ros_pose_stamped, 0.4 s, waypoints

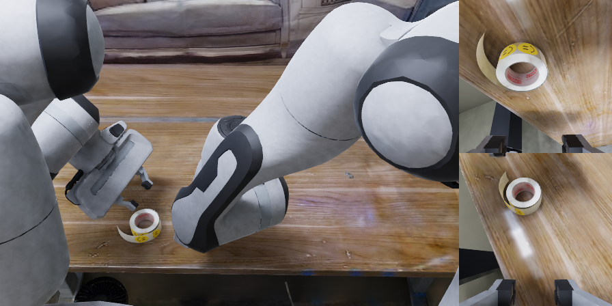R 357 94 109, 11 23 -97, 88 -47 -1, 31. L 414 233 110, -25 -67 -70, 90 -43 9, 44. Camera -176 42 846, 69 0 -72, 0 -100 0
right_pose: {position: {x: 0.3568, y: 0.0942, z: 0.1092}, orientation: {x: -0.852, y: -0.507, z: -0.110, w: 0.072}}
right_gripper: {position: 0.0314}
left_pose: {position: {x: 0.4135, y: 0.2329, z: 0.1100}, orientation: {x: 0.788, y: 0.478, z: -0.305, w: 0.240}}
left_gripper: {position: 0.0439}

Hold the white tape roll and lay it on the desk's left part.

right_pose: {position: {x: 0.3687, y: 0.1611, z: 0.0567}, orientation: {x: -0.797, y: -0.584, z: -0.125, w: 0.090}}
right_gripper: {position: 0.0334}
left_pose: {position: {x: 0.4340, y: 0.2305, z: 0.0725}, orientation: {x: 0.704, y: 0.546, z: -0.362, w: 0.275}}
left_gripper: {position: 0.0436}
